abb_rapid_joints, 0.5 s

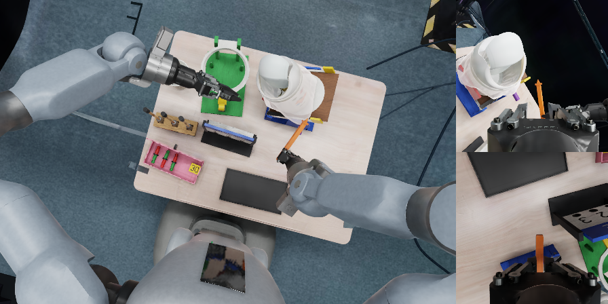R joints 64 79 -133 129 12 -25 -6, 362 -118 198, 34 12 -93, 25 94 22, 11. L joints -26 -35 86 -86 -108 30 46, 459 63 299, -1 -92 -40, -51 -34 79, 33. Camera 273 36 1138, 4 1 -100, 26 -97 0
T_ROB_R: MoveAbsJ [64.4,78.7,-132.6,128.6,11.9,-25.1,-6.1], vmax, fine, tool0;
T_ROB_R: g_MoveTo 11.4;
T_ROB_L: MoveAbsJ [-26.4,-34.7,86.4,-86.0,-107.6,29.9,45.5], vmax, fine, tool0;
T_ROB_L: g_MoveTo 33.3;

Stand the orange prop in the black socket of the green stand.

T_ROB_R: MoveAbsJ [64.8,80.7,-126.8,130.1,-5.9,-29.4,-12.1], vmax, fine, tool0;
T_ROB_R: g_MoveTo 0.0;
T_ROB_L: MoveAbsJ [-26.2,-34.8,86.5,-86.1,-107.7,30.1,45.6], vmax, fine, tool0;
T_ROB_L: g_MoveTo 33.9;
